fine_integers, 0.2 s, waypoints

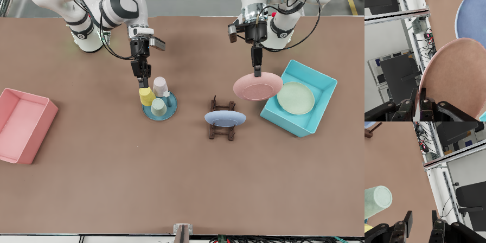R 422 -153 252, 90 7 -43, 43 -26 86, 32. L 435 280 356, 91 7 -40, -41 24 -88, 6. Camera 866 22 1032, -34 -2 -94, -1 100 -2
42171,-15324,25247,17496,14088,11728,3175,43525,27994,35578,-13122,16068,-7728,551

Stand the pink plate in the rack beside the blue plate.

42168,-15321,25250,17520,14095,11719,3155,42310,22823,33034,-12699,15797,-8116,12
